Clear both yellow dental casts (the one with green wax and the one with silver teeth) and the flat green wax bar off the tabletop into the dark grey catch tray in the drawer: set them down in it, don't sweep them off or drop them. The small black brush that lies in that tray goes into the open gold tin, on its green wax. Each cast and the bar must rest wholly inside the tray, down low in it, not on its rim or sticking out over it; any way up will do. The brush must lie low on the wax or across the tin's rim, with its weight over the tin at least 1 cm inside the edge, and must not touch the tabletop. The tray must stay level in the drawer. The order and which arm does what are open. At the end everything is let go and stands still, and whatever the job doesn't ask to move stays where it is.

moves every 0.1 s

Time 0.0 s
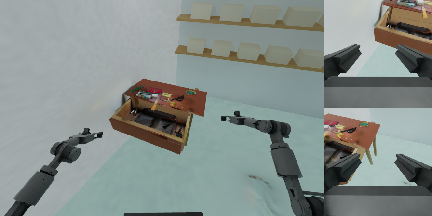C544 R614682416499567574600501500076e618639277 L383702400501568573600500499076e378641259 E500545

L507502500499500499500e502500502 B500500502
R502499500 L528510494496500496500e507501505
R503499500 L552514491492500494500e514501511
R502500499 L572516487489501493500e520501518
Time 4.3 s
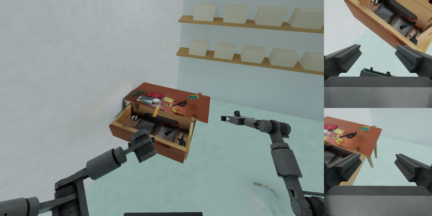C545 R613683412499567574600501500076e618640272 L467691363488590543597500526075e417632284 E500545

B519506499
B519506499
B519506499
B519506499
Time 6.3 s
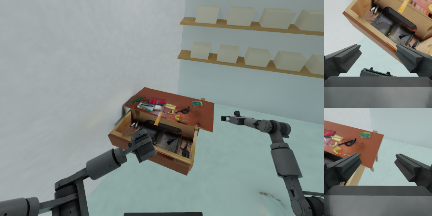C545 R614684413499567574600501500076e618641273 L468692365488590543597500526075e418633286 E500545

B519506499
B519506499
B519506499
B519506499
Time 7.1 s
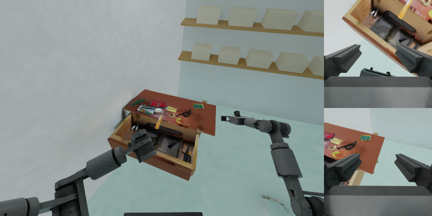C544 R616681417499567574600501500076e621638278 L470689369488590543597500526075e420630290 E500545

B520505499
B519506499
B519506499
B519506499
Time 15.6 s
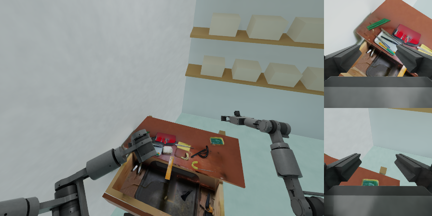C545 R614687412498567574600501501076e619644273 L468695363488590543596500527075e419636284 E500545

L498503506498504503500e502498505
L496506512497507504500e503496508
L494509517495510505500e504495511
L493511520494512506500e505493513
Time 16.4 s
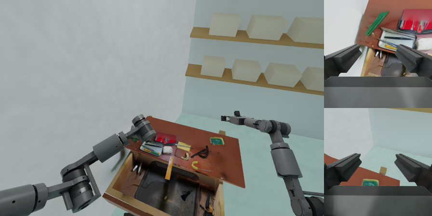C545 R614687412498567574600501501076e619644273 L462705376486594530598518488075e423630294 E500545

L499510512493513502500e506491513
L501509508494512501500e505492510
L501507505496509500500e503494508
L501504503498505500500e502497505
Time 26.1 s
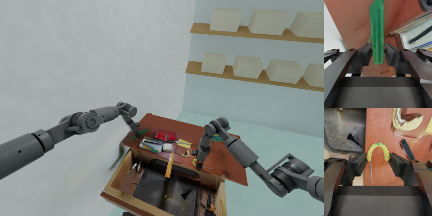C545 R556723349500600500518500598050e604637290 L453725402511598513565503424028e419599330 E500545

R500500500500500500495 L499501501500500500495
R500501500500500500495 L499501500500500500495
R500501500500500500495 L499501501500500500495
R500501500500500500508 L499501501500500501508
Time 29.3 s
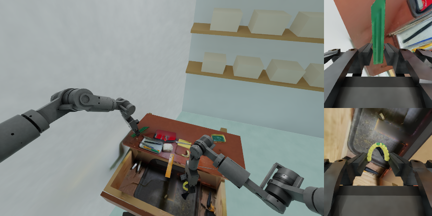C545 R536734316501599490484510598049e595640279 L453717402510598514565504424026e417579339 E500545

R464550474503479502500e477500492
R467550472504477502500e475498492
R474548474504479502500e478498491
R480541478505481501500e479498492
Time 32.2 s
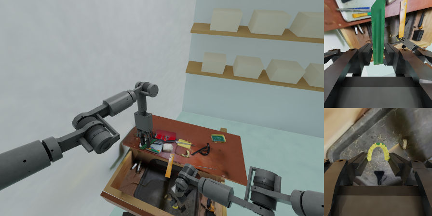C545 R521762301501600499443501582049e582639274 L476687358501594467585482451026e436593324 E500545

hold
hold
hold
L495513495499499501500e498506497
L483548479498498502500e492525488
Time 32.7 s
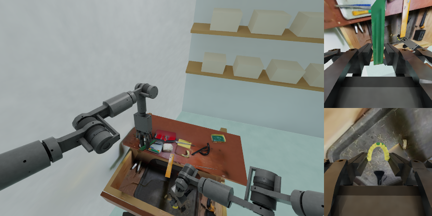C545 R521762301501600499443501582049e582639274 L474689357500594466586482452026e436593324 E500545

L468583458496497504500e484546476
L459596442495496506500e482551468
L460585441495497506500e483545467
L472557455496499503500e488529476
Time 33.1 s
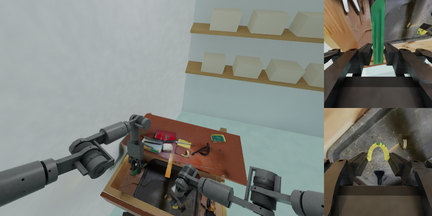C545 R521762301501600499443501582049e582639274 L458728334495591460589486457026e429614311 E500545

L487520483e493512490
L498503496
hold
hold
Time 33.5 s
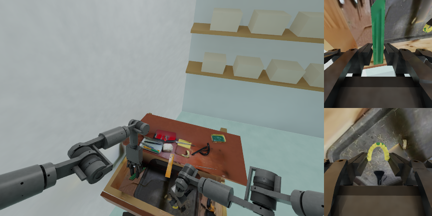C545 R521762301501600499443501582049e582639274 L457731331495591459589486457026e428617309 E500545

hold
L498503503502500501500e498503497
L492512511506500502500e495508492
L486522519511502503500e490515486
L485529524516504503500e485521479
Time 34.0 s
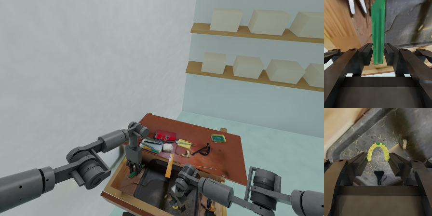C545 R521762301501600499443501582049e582639274 L453737339491596472588495454026e426620305 E500545

L490531522519506502500e481526472
L499532515520509500500e479527467
L514530503518512497500e481524465
L528526488516515494500e482522463
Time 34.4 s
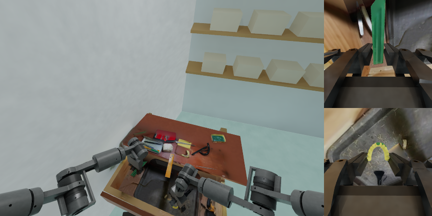C545 R521762301501600499443501582049e582639274 L457749345492600502581508442026e417631292 E500545

L540521471512516492500e482520462
L547517455508515491500e485516464
L545512449505513491500e487512468
L537507454503511492500e489509474
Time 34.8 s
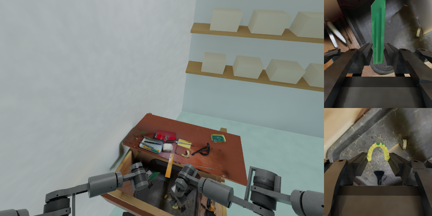C545 R521762301501600499443501582049e582639274 L476755327506599514568506427026e412638278 E500545

L522504469501507495500e493505484
L506502487e497502494
hold
hold
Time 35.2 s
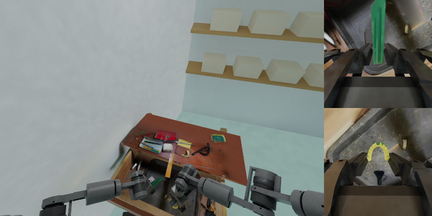C545 R521762301501600499443501582049e582639274 L480756322510599514565504424026e411639275 E500545

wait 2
R500502500 L500504501
R500503501 L499509501
R500504501 L500510500500499499500
R499504501 L501509500e500497509
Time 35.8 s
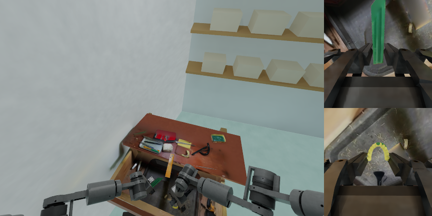C545 R521763301501600499443501582048e581639275 L479760323510598514565504424026e411638275 E500545

L500505500e498496512
R500501500 L500504500
R500502500 L499507501
R500502500 L499507500
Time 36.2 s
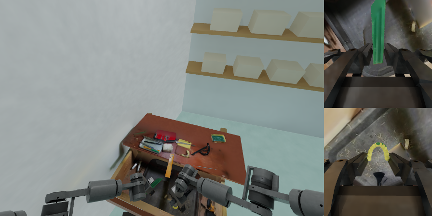C545 R521764301501600499443501582048e580638275 L478763323510598514566504425026e412638278 E500545

R500502500e503500503 L501505500
R500502500e503500504 L500505500e502496509
R500502501 L500505500e501496510
L500504500
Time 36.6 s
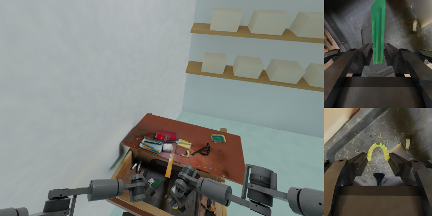C545 R521766302501600499443501582048e580638276 L479765322510598514565504425026e413636280 E500545

R500501500 L500503500
R500501500 L500503500
R500501500 L501503500
R499501500 L500503500e502496507
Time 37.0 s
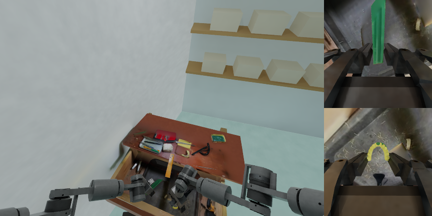C545 R521766301501600499443501582048e579638276 L479767322510598514566504425026e414636280 E500545

R499501500 L500503500e501496508
R500501500 L500502501
Re504500502 L500502500
R500501501 L500503500
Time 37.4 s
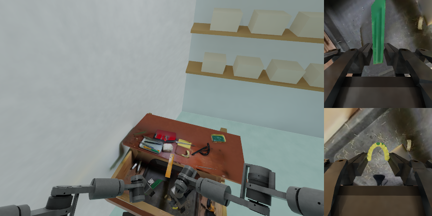C545 R521767301501600499443501582048e578638277 L478768323510598514566504425026e415635282 E500545

L501503500
R500501500 L501503500
L501503500e504496506
R500501500 L500503500e503496507
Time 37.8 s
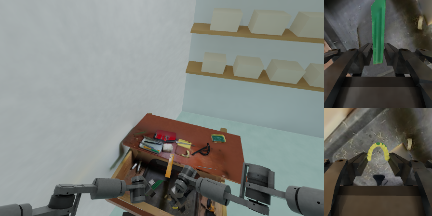C545 R521768302501600499443501582048e578637277 L479770322511598514565504425026e417634283 E500545

hold
hold
hold
hold
hold
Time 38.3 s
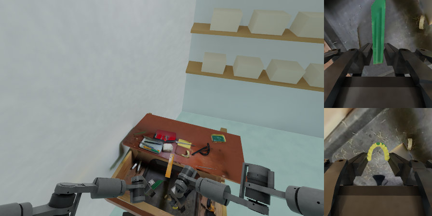C545 R521768302501600499443501582048e578637277 L479770322511598514565504424026e418634283 E500545

R500499500501500501520 L500499500500500500520
R500500500501500501520 L500499500500500500520
R501500499500500500515 L500500500500500500516
hold
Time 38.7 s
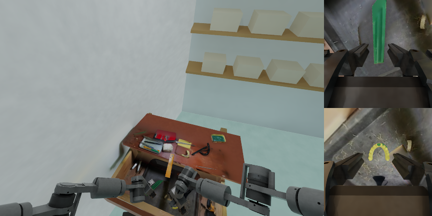C545 R521768301500600500443500582067e578638276 L479770322510598514566504425045e418634283 E500545

hold
hold
hold
R500497500 L500494500
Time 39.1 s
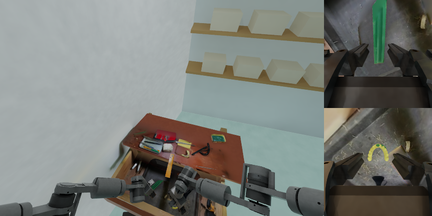C545 R520767301499600500443500582067e579638276 L480770322511598514565504425045e417634284 E500545

R500495500 L500489500
R500494500 L501488500
R501494500 L498489501
R500494500 L499489500
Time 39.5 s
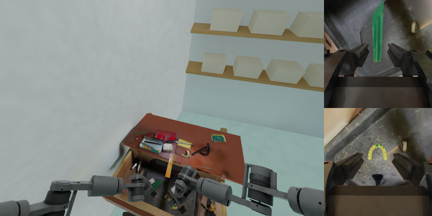C545 R520765301499600500443499582067e580638277 L480765322511598514565504424045e412635286 E500545

R500494500 L499489500e489497511
R500493500 L499488500e490496513
R501494500 L499488502
R501494500 L499488501
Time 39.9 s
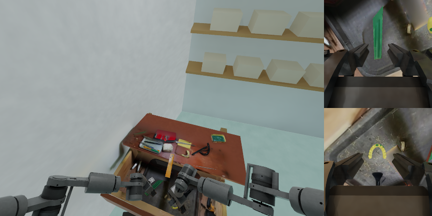C545 R520763301499600500443499582067e582639277 L480761322511598514565503424045e408634289 E500545

R500494500 L499488500
R500494500 L500489501
R501493500e506500506 L499489501
R501493500e506499507 L500488500
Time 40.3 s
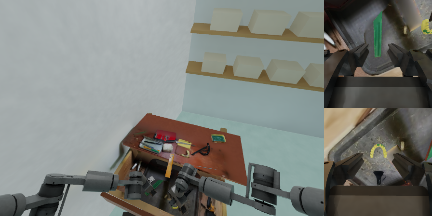C545 R520760301499600500443500582067e584639277 L480755322511598514565503424045e404634291 E500545

R501494500 L500488500
R500496500 L499493501e496496508
L499498501e499497506
hold
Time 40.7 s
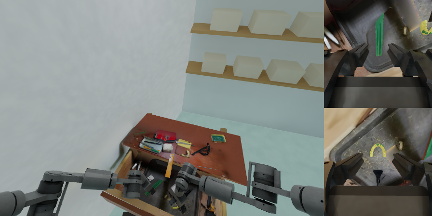C545 R520759301499600500443500582067e585639278 L479753323511598515566504425045e403633293 E500545

hold
hold
R525507517501499498500e513501506
R572517547504497494500e538503516
R584517551505497493500e544502517
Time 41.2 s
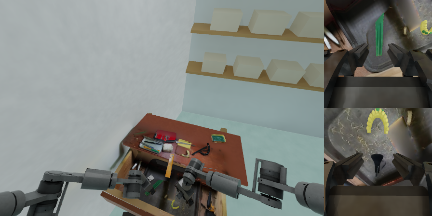C545 R538763314505600504440500580067e593640282 L479753323511598515566504425045e403633293 E500545

R547508527502499496500e524500509
R512502505
hold
hold
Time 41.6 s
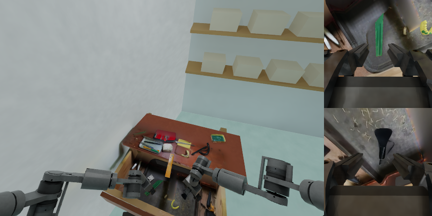C545 R546765317507600505440501580067e599640284 L479753323511598515566504425045e403633293 E500545

hold
R497500501500500501480
R495500501499500502480
R495500501498500502486
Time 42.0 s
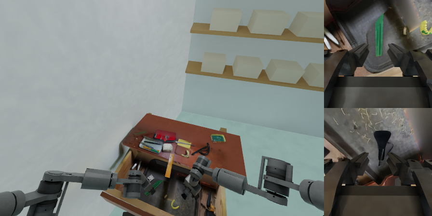C545 R545765317506600503439501580044e599640284 L479753323511598515566504425045e403633293 E500545

R495500502499501502500
R496501502499501502500
R497502501498500502500
R497502501499500502500
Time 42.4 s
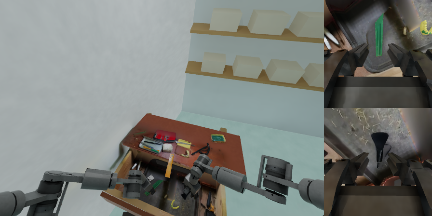C545 R543766318503600501440501580045e598640285 L479753323511598515566504425045e403633293 E500545

R497503501499501502500
R498502500
R499502500
R499503500
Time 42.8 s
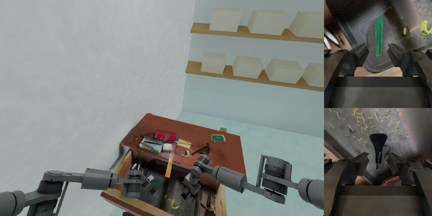C545 R543767318501600500441500580045e597640285 L479753323511598515566504425045e403633293 E500545

R499503501
R500504500
R499503500
hold
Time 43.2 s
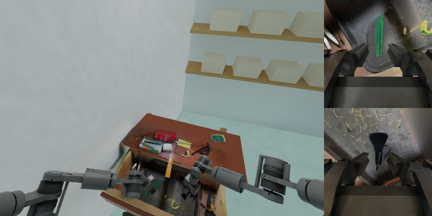C545 R543768318501600500441500581045e596639285 L479753323511598515566504425045e403633293 E500545

hold
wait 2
R500499500500500500495
R501500500500500500495
R500500500500500500495
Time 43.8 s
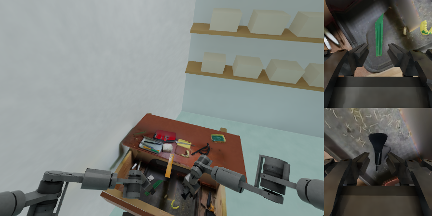C545 R543768318501600500441500580041e596639285 L479753323511598515566504425045e403633293 E500545

R500499500500500500491
R500499500500500500495
R500500500500500500491
R500500500500500500491
